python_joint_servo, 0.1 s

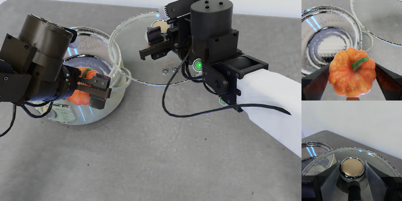R joints 31 110 86 6 -4 -2, 514 -4 231, 78 53 -34, 56 -83 0, 46. L joints -28 87 73 -37 -10 -11, 382 141 185, 60 -13 -79, -21 -98 0, 77. Camera 75 -28 604, 56 6 -83, 10 -99 0
right.servo_j([0.534, 1.920, 1.495, 0.107, -0.077, -0.034])
right.gripper.move(0.046)
left.servo_j([-0.481, 1.513, 1.270, -0.642, -0.168, -0.198])
left.gripper.move(0.077)

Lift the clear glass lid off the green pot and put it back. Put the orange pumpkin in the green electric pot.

right.servo_j([0.506, 1.865, 1.470, 0.177, -0.080, -0.035])
right.gripper.move(0.016)
left.servo_j([-0.399, 1.603, 1.392, -0.663, -0.116, -0.133])
left.gripper.move(0.042)
